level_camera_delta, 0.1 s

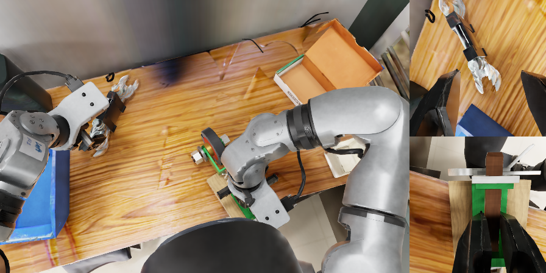R 84 651 84, 14 96 -23, -85 0 -53, 12. L -208 581 213, 22 89 41, 66 18 -73, 55. Camera 698, 0 95 31, 100 0 0

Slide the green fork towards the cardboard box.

R513499507500493500488 L502500491503509502501
